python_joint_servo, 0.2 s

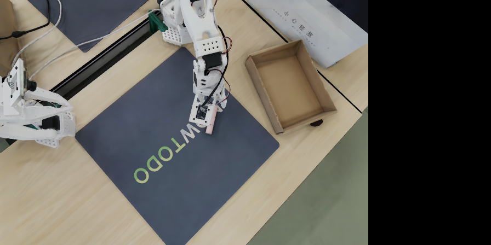R joints 27 1 20 53 61, 211 -99 57, 24 -10 -97, -82 -55 -15, 44. Camera 267 -285 617, -11 17 -98, 67 74 6
arm.servo_j([0.468, 0.018, 0.346, 0.933, 1.073])
arm.gripper.move(0.044)

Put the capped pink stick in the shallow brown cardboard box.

arm.servo_j([0.476, 0.085, 0.268, 0.953, 1.055])
arm.gripper.move(0.043)
